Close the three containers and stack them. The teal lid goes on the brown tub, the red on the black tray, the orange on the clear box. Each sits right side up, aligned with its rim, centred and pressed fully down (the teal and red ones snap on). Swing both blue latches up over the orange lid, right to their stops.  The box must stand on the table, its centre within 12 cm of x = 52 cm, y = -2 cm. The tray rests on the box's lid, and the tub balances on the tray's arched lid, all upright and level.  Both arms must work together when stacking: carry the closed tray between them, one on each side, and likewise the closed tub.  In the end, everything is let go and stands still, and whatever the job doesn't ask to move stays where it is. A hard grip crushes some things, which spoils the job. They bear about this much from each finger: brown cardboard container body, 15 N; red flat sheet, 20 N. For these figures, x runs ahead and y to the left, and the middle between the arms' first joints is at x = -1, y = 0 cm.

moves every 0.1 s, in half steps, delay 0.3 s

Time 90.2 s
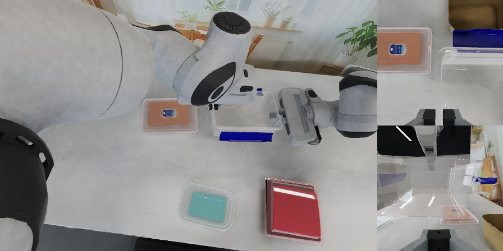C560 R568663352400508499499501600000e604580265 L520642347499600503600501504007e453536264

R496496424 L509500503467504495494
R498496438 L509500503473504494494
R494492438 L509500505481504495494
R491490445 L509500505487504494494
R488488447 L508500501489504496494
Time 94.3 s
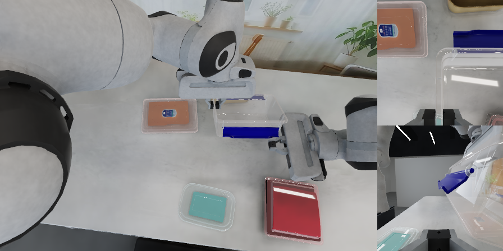C560 R560655324400508502502500600000e599556251 L521642348501597476600500502007e453542274

R492470485 L501502496
R491470481
R493468481
R493464483
R494460485
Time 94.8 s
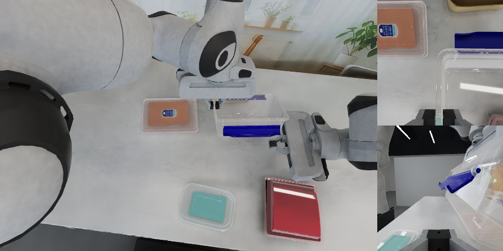C560 R560652323401510503503500600000e597553249 L521642348501597476600500502007e453542274

R496460488
R497470492
R499478494 L499498504
R497484496 L499496504
R497488496 L499496504
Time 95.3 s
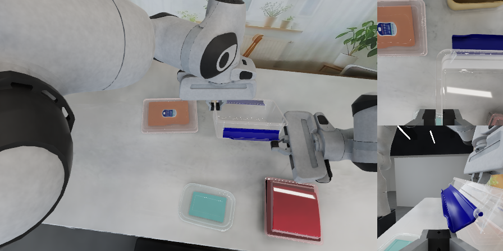C560 R559648321401510503503500600000e595550247 L521643347500597475600500501006e453542274

R498490498 L499496504
R498490498 L499496504
R500492498 L499496504
R500494500 L499496504
L499496504
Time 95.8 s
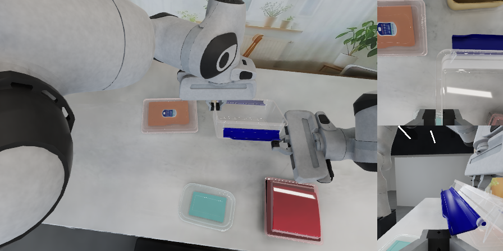C560 R559647321401510503503499600000e594549246 L521643347500597475600500501006e453542274

L498498502
hold
hold
hold
hold
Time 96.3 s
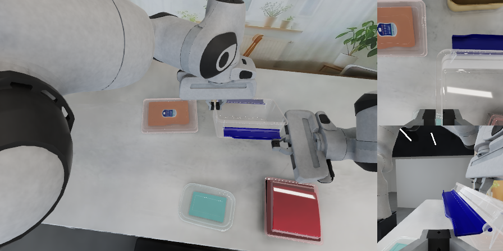C560 R559646320400508502502499600000e594549246 L521643347501597476600500502006e453542274

R510500500498500500540
R520500501498500500540
R536500500498500500540
R553502502500500500521 L500500498502502502494
R571504503500498498510 L501502496510502500494
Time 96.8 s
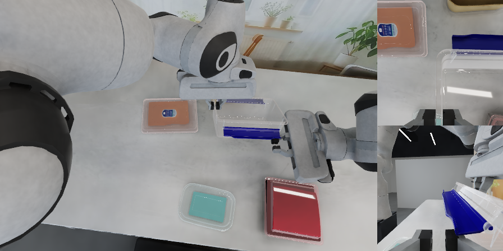C560 R559646320400508502502501600023e594549245 L521643347501597476600500502007e453542274

R583508503 L501502496518502501494
R580514507500494490500 L503506491521494503494
R571520511499494484500 L503508483521486505494
R553524518498494476500 L506510477517474505494
R540524524499494468500 L508512474513468506494
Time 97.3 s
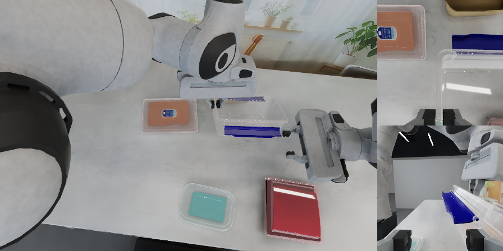C560 R568644321400509505505501600052e596549244 L522643348502598480600498503007e453541273

R537528530498494460500 L510516472511460506494
R536528535499494454500 L511518470509456507494
R536526537498494448500 L513518470509452507494
R536524537497494446500 L515518469507452505494
R538520534497494446500 L515518469507450505494
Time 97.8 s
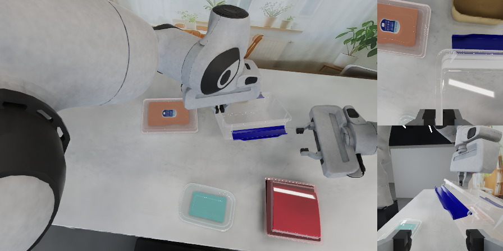C560 R578646324403522505505501600052e596549244 L524644345504599488598499521007e454539269

R540520534497494446500 L515516469507450505494
R542520534497494446500 L515516469507450505494
R542520534497496446500 L517516469507450505494
R542520534499496445500 L517516469507450505494
R544520533499496445500 L517516469507450505494
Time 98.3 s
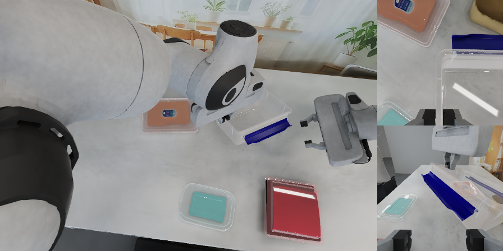C560 R583649331413548504505501600052e591547245 L528648340504600491587500549007e456538267

R544518535498496448500 L515516469507450505494
R544518535498496448500 L515518469507450505494
R544516537498496448500 L514518471507452507494
R544516537498496448500 L514518471507452507494
R544514535498496450500 L514530473507454507494
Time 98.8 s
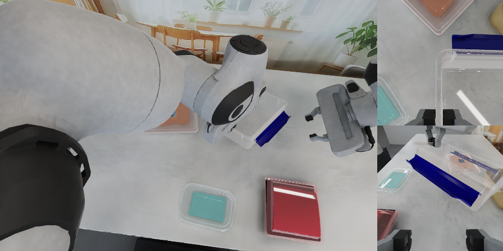C560 R590652337431572503505501600052e585544247 L533650335504600494567501574007e459538265

R542514536500496451500 L514540473507454507494
R540512534501496453500 L512558476507458507494
R540512532499496456500 L515572477505460505494
R533508527500496462500 L514584484505468505494
R528506524499496468500 L512586488503474504494
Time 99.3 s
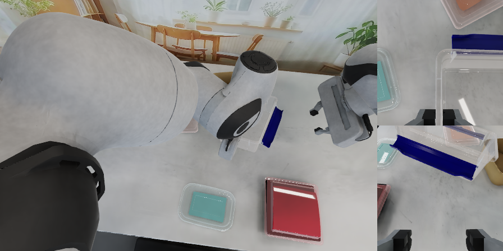C560 R597654343453588502505501600052e582544249 L536654329503600497542501591007e462538264

R521504519500496478500 L509568494503484504494
R519504515501496484500 L508558499502490502494
R518502511502496486500 L507550503504494501494
R516504510500496488500 L507538505504496501494
R514502510500494490500 L507534503
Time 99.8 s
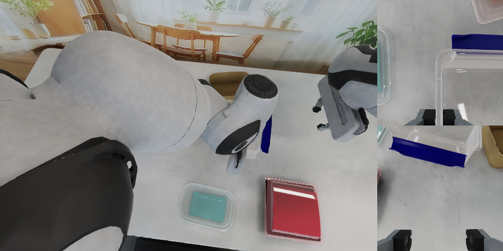C560 R600656346468595501505501600052e579544251 L538666326501600498525502597007e467542267

R510502511500494490500 L507532503
R510502511500494490500 L505532503
R508502509501496492500 L505536503
R503504508 L505538503
R503504504 L505540503
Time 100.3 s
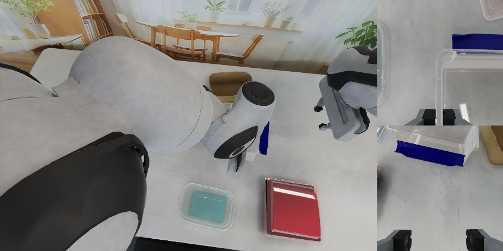C560 R602656347471596500504501600052e579544252 L538670326501600499523501597007e468544270

R502504502 L505536503
R502504500 L505536503
R502504500 L505538503
L505534503
L505530503
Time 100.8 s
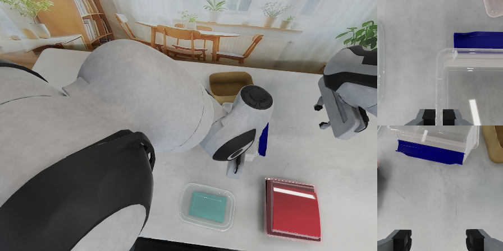C560 R602656348475597500503500600052e578544252 L538673326501600499523500597007e469545271

L505528503
L503528504
L503526504
L503520504
L500512502
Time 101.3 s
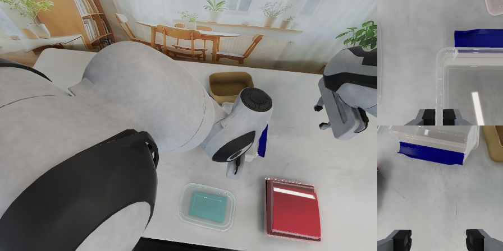C560 R602656347474597500503501600052e578544253 L538675326501600500523500597007e470546271

L500510500
L500510500
L500510500
L500510500
L500510500
L500510500
L500510500
L500510500
L500510500
R500500500500500502491 L500510500498500500529
R500500500500500502491 L500510500498500500529
R500498500500500502486 L500496500498500500526
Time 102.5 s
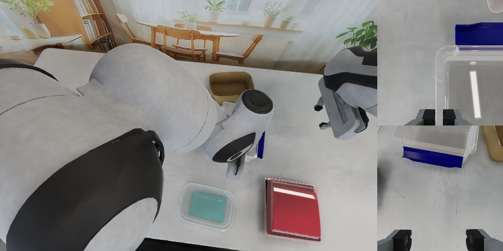C560 R602656348475597500503500600052e578544253 L539676326501600500523500597007e471547272

L505474503
R496496501 L505446505
R492496501 L501430506
R474494500500508500500 L490422512500508498500
R458492501500516500500 L478420516498514498500
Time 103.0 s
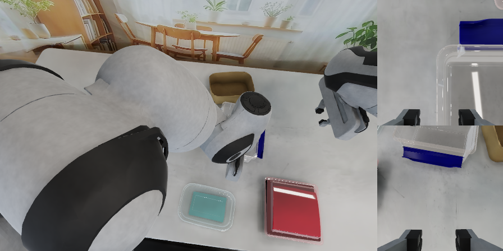C560 R603656348474597501503500600032e578544252 L538679326500600499522501597035e471548273

R431496499500526500500 L464432528497524496500
R410500494500532500500 L451446538495530495500
R419500489502528500500 L458460531495526495500
R415498485502530498500 L456468531493526495500
R412496482502534498500 L461470533493530495500
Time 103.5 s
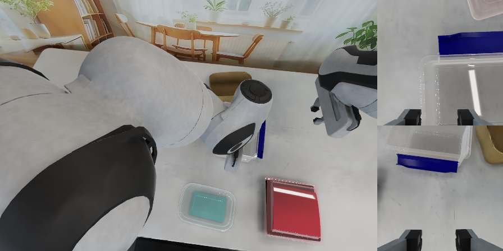C560 R597656349474596502510501599032e577544253 L537672331501600501528499596034e469546272

R410496480502536498500 L463470536493532493500
R401496479502538498500 L462472543493534493500
R400498480502540498500 L461476547491536493500
R401498479500540498500 L463478546491534493500
R401498479500540498500 L463478546491536491500
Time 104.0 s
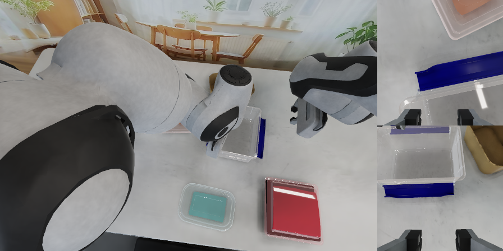C560 R582658351474596507528501596032e572542252 L528670340503600500544499590034e464546274

R403500479502542498500 L465478548491536491500
R408500480502540498500 L465478546491536491500
R407500478502540500500 L465478548491536491500
R408500480502540500500 L467478550491536491500
R410500480502540500500 L469478547488534490500
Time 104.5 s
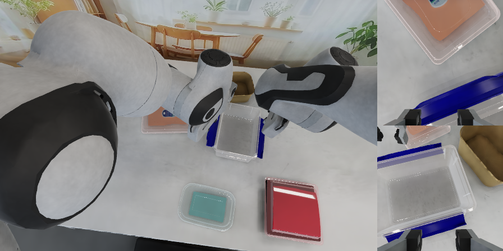C560 R563660351477597512549501587032e565540252 L519670350505600497561500579034e459548279

R410502480502540498500 L469480549488534490500
R410504482502542498500 L467480550488536490500
R416506481501540496500 L469482549490536489500
R418508483501540496500 L470482551490536489500
R419510485501538496500 L470482553490536489500
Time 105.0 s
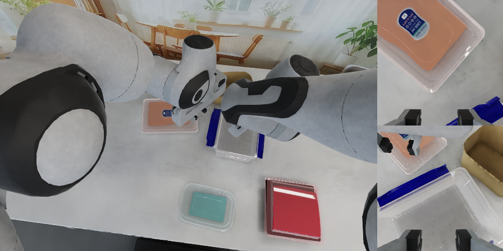C560 R544662351479596517568502573032e558540253 L511670360505600492575501566034e454551284

R421512488501538496500 L470480553489536492500
R420514491501538496500 L468480554489536492500
R420518493501538496500 L468478556491536491500
R420518495501538496500 L468478556491536491500
R418522497501538496500 L467482558491538491500
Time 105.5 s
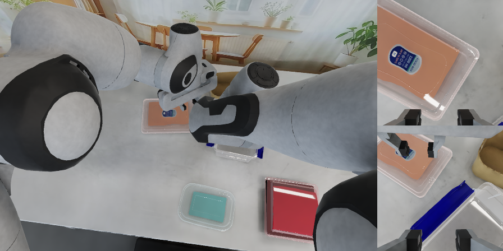C560 R526663350484596521584502555032e549540254 L503672370505599487587502550034e451556290

R417524503503538495500 L465484560491538493500
R418524507504538497500 L465486560491538493500
R418532509504538497500 L467494560491536493500
R421540511504536497500 L467502560491536491500
R423544512504536497500 L469508558492534491500
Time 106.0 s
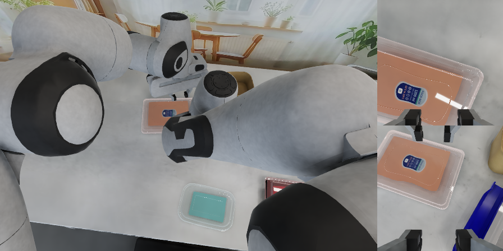C560 R509667348490597523594502534032e537542256 L495673379503598481595503531034e448564295

R450534514506526497500 L479500544495526493500
R458536515505522495500 L480500540495522493500
R466534518505520495500 L484498537495520495500
R470532517506520497500 L483494535495520495500
R474524514506516497500 L487490530495518495500
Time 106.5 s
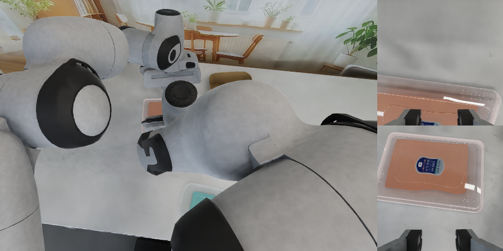C560 R494674347495597523599502515032e525548258 L488679388501597477599502514034e447574301

R482524513506512497500 L492492526497514494500
R490522514506508497500 L497492519497512496500
R494520513506506497500 L499490516497510496500
R498518512506506499500 L500488512497510496500
R500512512506504499500 L502480512499508496500
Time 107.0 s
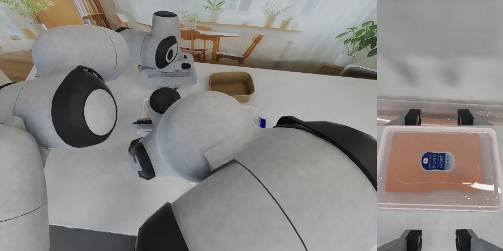C560 R488680347498597524600501505032e518553259 L485684392500597475600502507034e446581304

R500510510506504499500 L502478510500508498500
R500510510506504499500 L502478510500508498500
R499512508504504499500 L504482510500508498500
R499508508 L504480510499506496500
R499504508 L504476510499506496500
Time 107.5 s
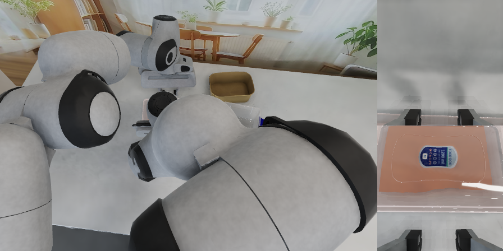C560 R487684348499597524600501504032e516555261 L485688393500597474600502505034e447585305

R499500508 L504470510499506496500
R499496508 L502466512499506496500
R499496506 L504464510499506496500
R501496504 L504464510499506496500
L503468506
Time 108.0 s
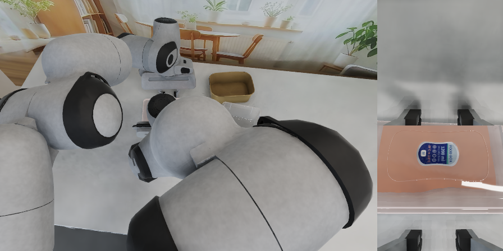C560 R487686348499597524600500503032e515557262 L485690393499597474600502505034e447586305

L504474501
L503482495
L505488493
L503494493
L501498494
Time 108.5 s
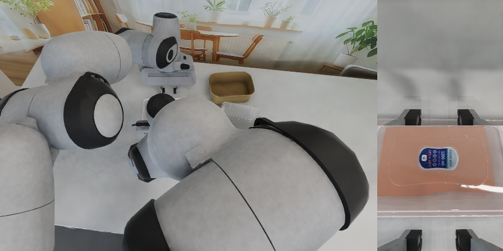C560 R487685349499597526600500502032e514557261 L484687395499597474600501502034e448586305

L499502494
L499502494
L497502494
L497502496
hold
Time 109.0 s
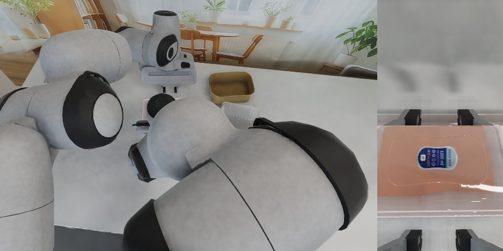C560 R487685349499597526600500502032e514557261 L485686395500597474600500502034e448586305

hold
hold
hold
hold
hold
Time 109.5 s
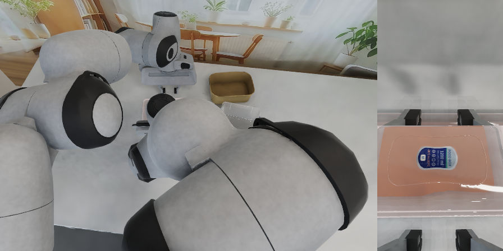C560 R487685349499597526600500502032e514557261 L485686394500596473600501502034e447586305

hold
hold
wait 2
R500508498 L500508500
R500514498 L500514500
R500522498500498500500 L500520500
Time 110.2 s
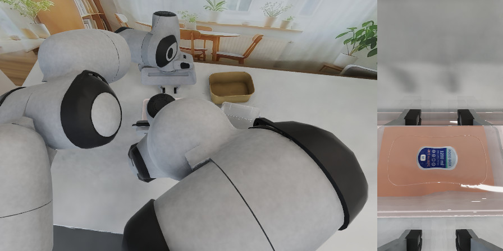C560 R487685349499597526600500502032e514557262 L485686394500596473600500502034e447585305

R498528498 L498526500
R498528498 L498526502
R496526501 L499528504502498502500
R496518503 L499526504
R495512507 L499522504
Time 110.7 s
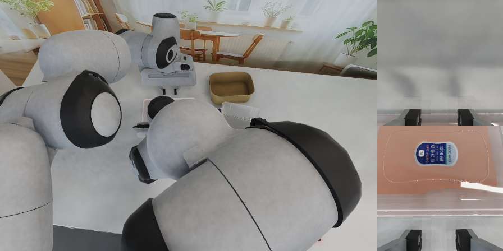C560 R487687349500597526600500502032e514558262 L485687393501596473600500502034e447585305

R495506509 L497518505
R493504509 L497514505
R495502509 L497512505
R495504509 L497510505
R495504509 L498508502
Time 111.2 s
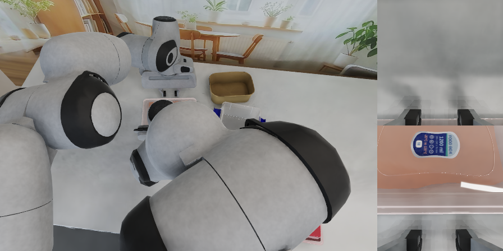C560 R487690348500597526600499503032e513560263 L485689393501597474600499502034e447586305

R496504511 L500506502
R498504511 L502502500
R500504510 L504500497
R500502512 L503498493
R500502514 L500498490
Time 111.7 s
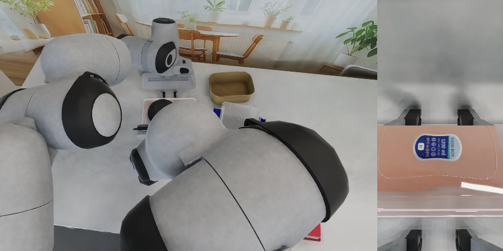C560 R487690349499596526600500503032e513560263 L485691393501597474600500503034e447586305

R498500514 L500498486
R498502514 L499498482
R498502514 L499498480
R500502514 L500498476
R500502512 L500498474
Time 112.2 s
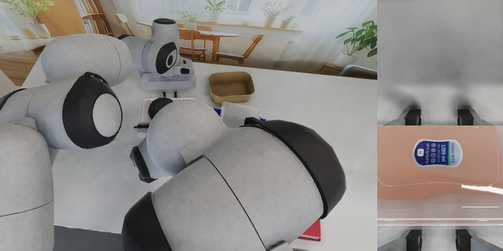C560 R487690351499596527600500503032e513561264 L485691393501597474600500504034e447586305

R500502510 L498498472
R499500506 L498498474
R499500506 L498498474
R501500506 L498498474
R501500506 L498498474
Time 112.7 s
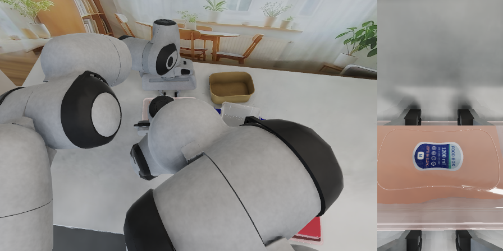C560 R487690353499596527600500503032e513562265 L485691392501597476600500503034e447585305

R501500506 L496498476
R501498508 L496498476
R502496510 L497496478
R502494512 L497496480
R502492512 L497494480494502501500
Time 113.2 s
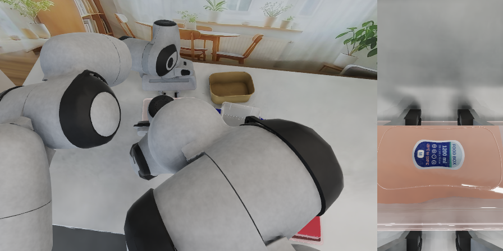C560 R486691352499597526600500503032e513562265 L485691392501597477600500503034e447584305

R502490512 L497494480494502501500
R502488512 L497492480494502501500
R502486512 L497490480494502501500
R502484512 L497488480494502501500
R502482512 L499488480494502501500
R502480512 L499486480494502501500
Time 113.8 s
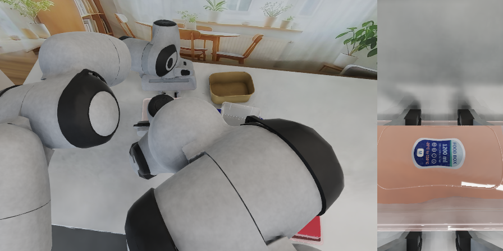C560 R486691352499597525600500503032e513562265 L485690392501597477600500503034e447583305

R502476512 L499486482494500501500
R502472512 L497484482494500499500
R502466514 L497482482492500499500
R502460514 L499476482492502499500
R504454514 L499472482492502499500
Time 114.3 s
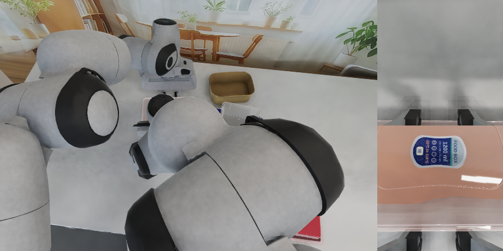C560 R486691352499597524600500503032e513562265 L485689391500597477600500503034e447582304

R504448514 L501466482492502499500
R506442511 L501462482492502499500
R508448511 L503468479492502499500
R509456509 L503476479491500497500
R509466509 L504486477489500498500
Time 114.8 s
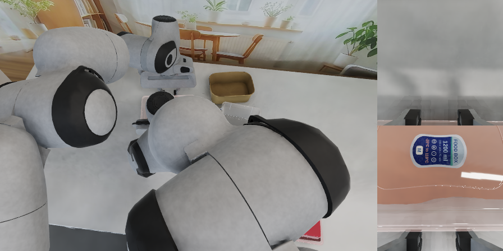C560 R486688352499597524600500503032e514561265 L485686392500598478600501503034e446580303

R511472506506498499500 L506492477489500498500
R511474506506498499500 L506496477489500498500
R511474508506498499500 L506496477489500498500
R511472508506500499500 L506494477489500498500
R509472509506500499500 L507494479489500498500
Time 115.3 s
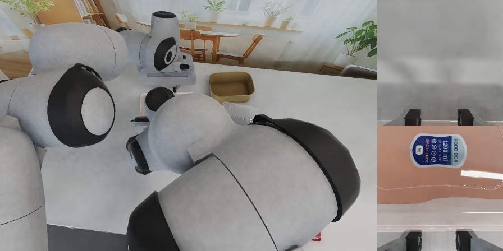C560 R485686352499597524600500503032e515559263 L484683392499598479600501503034e446578303

R509472509506500499500 L507494479489500498500
R509472509506500499500 L507494479489500498500
R509472509506500499500 L507494479489500498500
R509472509506500499500 L507494479489500498500
R509472509506500499500 L507494479489500498500
R512466510506498499500 L506486477489500498500
R512458510506498499500 L506480475489500498500
R516444510506496499500 L508466472489498498500
R518432511506496499500 L509454470489498498500
R524416510506494499500 L513438468489496496500
R528404510506492499500 L515426465489494496500
R533400507506490499500 L518424461489490496500
R539400504506486499500 L522424458487488496500
R548416498508482499500 L527442453487484496500
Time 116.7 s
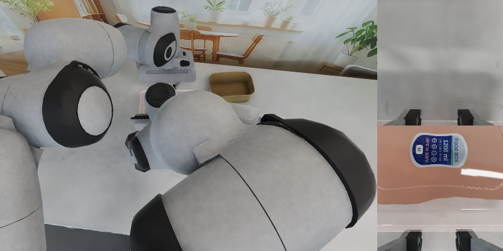C560 R486681353498597523600501504032e516556262 L484678392499598480600502504034e446575301

R556430495508478499500 L531458451487480496500
R566448494508474499500 L536476446487476496500
R572460493508470501500 L539486443487472496500
R580466493508466501500 L543492442487468494500
R584470495511464502500 L549494441489466496500
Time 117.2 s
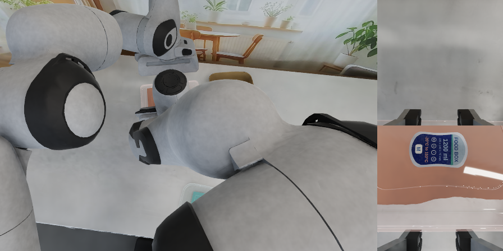C560 R492670352496597522599500514032e523548258 L486667391502598480599501514034e446568298

R586470496512462502500 L553494439491464495500
R586470494513462504500 L555494439491464495500
R584470495513462504500 L555494437493464495500
R582468495511462504500 L557492436493464497500
R578468496511462502500 L556492434493464497500
